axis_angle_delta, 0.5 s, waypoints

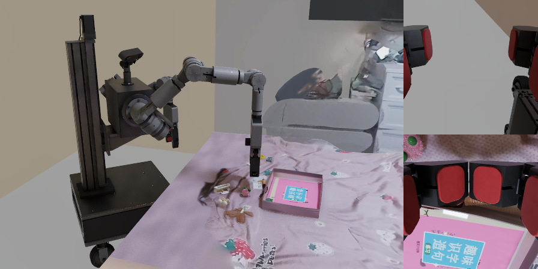R 481 -651 55, 0 0 -100, 51 86 0, 1. L 465 425 -160, 2 -1 -100, -3 -100 1, 106. Base. Head -52 38. Camera -403 -2050 859, 38 86 -34, 91 -41 0

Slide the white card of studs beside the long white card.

right position: 0.4 -0.6 -2.1; rotation: 0.05 -0.06 1.00 0.5; gripper: 0.0
left position: 0.0 0.0 0.0
base: 0.0 0.0 0.0
